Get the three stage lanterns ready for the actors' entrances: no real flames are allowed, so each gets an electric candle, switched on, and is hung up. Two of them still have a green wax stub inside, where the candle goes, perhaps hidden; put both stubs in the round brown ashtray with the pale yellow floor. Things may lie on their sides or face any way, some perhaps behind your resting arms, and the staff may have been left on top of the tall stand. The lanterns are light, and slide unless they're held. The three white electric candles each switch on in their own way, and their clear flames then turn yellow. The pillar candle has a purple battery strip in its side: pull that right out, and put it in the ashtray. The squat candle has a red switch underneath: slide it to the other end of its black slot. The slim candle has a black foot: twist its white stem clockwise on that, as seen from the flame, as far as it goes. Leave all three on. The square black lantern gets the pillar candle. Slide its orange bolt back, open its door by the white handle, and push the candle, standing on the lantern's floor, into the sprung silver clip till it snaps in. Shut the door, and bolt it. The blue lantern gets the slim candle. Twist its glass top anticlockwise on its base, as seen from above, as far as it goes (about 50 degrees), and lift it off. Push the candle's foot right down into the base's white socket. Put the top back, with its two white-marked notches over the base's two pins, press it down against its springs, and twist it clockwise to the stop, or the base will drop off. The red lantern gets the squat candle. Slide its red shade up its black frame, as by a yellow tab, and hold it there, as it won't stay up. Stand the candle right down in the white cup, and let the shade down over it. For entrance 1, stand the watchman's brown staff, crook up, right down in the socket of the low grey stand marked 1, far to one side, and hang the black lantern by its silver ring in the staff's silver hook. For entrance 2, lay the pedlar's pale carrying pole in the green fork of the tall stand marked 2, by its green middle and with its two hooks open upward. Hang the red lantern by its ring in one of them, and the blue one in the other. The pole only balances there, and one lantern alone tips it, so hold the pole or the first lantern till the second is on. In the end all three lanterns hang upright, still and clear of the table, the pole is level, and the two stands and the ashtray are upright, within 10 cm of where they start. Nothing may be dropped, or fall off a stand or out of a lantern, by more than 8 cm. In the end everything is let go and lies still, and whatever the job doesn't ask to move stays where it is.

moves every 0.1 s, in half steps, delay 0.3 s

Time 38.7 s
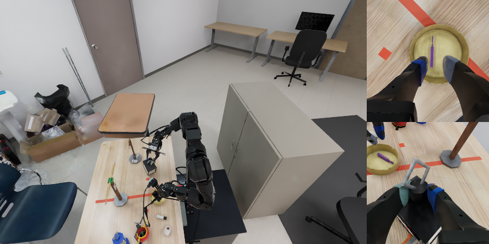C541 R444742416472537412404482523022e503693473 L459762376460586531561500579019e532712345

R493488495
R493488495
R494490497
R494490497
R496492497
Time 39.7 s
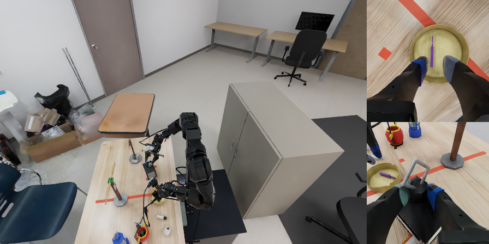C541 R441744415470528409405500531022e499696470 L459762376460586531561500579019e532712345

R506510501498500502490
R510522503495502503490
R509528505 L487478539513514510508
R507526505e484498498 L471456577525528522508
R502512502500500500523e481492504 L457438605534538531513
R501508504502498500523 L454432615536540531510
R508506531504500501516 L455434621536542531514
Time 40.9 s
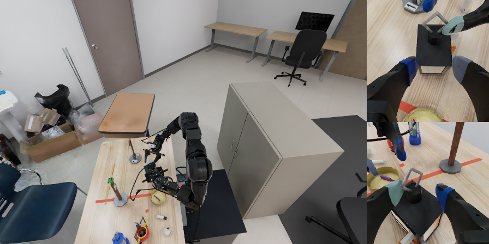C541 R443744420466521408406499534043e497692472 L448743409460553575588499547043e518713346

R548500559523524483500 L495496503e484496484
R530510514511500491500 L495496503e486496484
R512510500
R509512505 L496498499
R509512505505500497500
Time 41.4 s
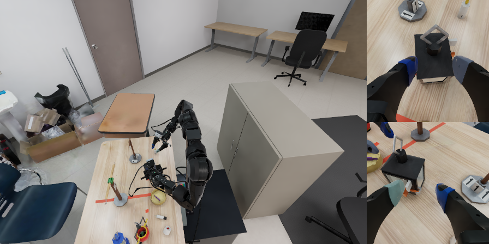C541 R450739443443541429422500562043e506669485 L446744413462552576589499545044e512713345

R509512505506500497500
R505508505
R502504500
R502502500
hold
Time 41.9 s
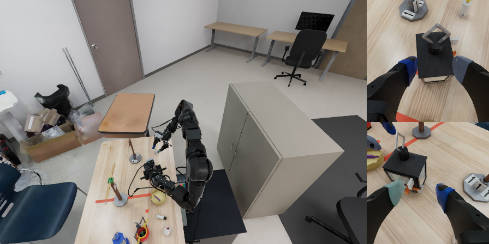C541 R451740443444542429422500562043e506669485 L446744413461553575589501545044e512713344

hold
hold
hold
L492514517502488500500
L485530534502476500500
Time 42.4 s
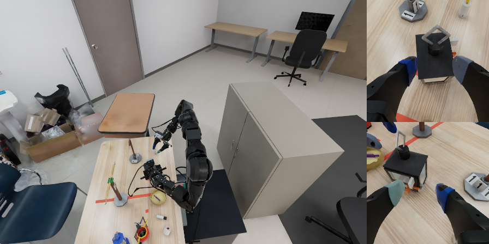C541 R451740443444543429422500562043e506669485 L446744413461553576589500545044e511713344

L488532545500486498500
L490532541
L489518519500498498466
L495504505500498500466e483496490
L502502500500500500479e488496484
L500500498498502502489
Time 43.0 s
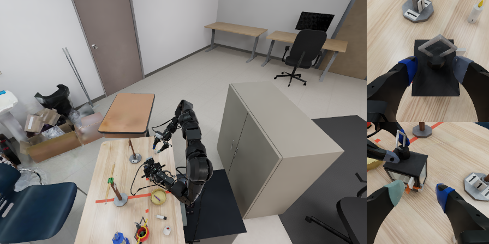C541 R451740443444543429422499562043e506669485 L442750420454552571584500554038e510713351

L500500500500500500489
L500500500500500500489
hold
L500480500
L500460500
L498478502502512502490
L493502505504524503490
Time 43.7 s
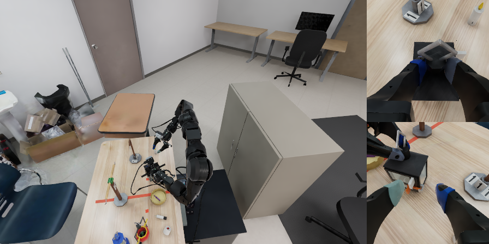C541 R451740443444543429422499562043e506669485 L442750421454553571584500555022e508713350

L492516503502518502490
L494518501e477492491
L499510504e487496492
L500504502
hold
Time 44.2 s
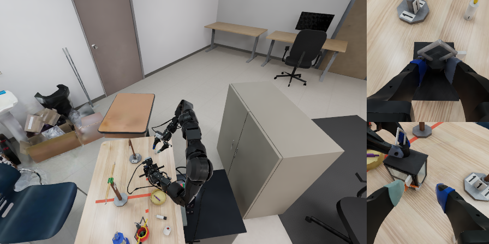C541 R451740443444543429422499562043e506669485 L441750420461553575589500546022e504712348

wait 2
R519542480503522494491
R538582461508546489491
R563608436504558482485
R566612430504560484489
R529576447499538490493
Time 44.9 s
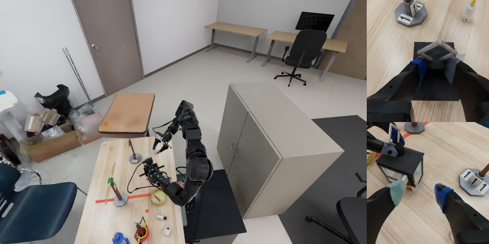C541 R450743444439545435426496567040e507670485 L441750421462552576589500545022e503711348

R498542467497512494500
R476512499
R486502498
R496502497
R496500497
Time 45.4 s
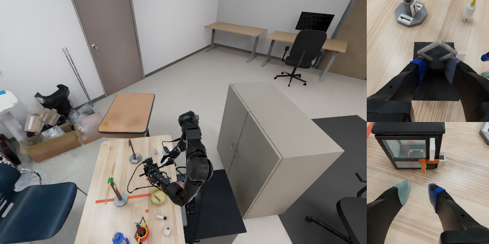C541 R460764431425554462455500589025e518689475 L441750421462552576589500545022e503711348

hold
R496500497
hold
hold
hold
hold
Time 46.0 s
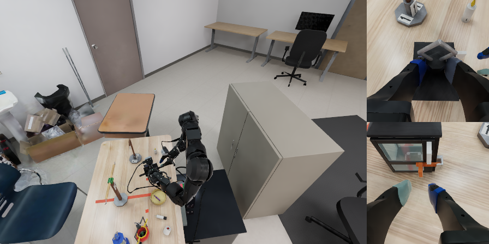C541 R459764431425554462455500589024e518690475 L441750421462552576589500545022e503711348

R487510494500502502500
R473518488
R462526481
R458528480
R479518477
R499508478
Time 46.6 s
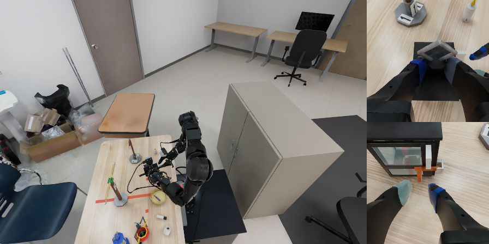C541 R457766430424553463456500590024e517693473 L441750421462552576589500545022e503711348

R513504476
R514502474
R516500474
R516498472
R511496493
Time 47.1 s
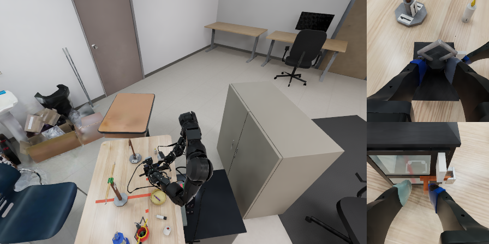C541 R452770424424553463456499590024e515698468 L441750421462552576589500545022e503711348

R509494511
R521482525498500500500
R532470535
R512448546497502508509
R485426550494502515509
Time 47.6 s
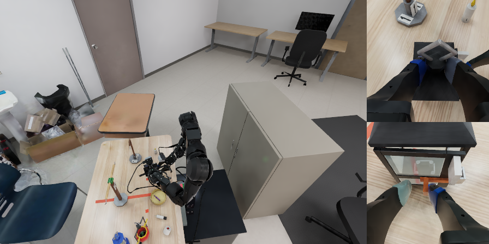C541 R454770422424553463455499589024e516698468 L441750421462552576589500545022e503711348

R461458523494500513506
R453502492
R470512486498500500467
R488504496500500500467
R502502500500500500481
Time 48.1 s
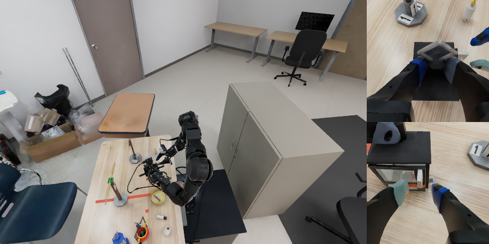C541 R452759431420546461456499590033e517690475 L441750421462552576589500545022e503711348

R504502499500500500495
R504502501500500498495
R506504501502500498495
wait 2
R514502504500516500495
R523502507500534500495
R535502507500552498495
R540502505498558498495
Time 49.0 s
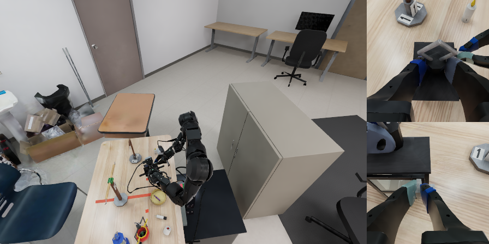C541 R449760429419545463458499591006e517693473 L441750421462552576589500545022e503711348

R542502500498560498495
R543502496498562500495e577530408
R535502495496548499495e569522410
R527504496496534497495
R517504494498520498495
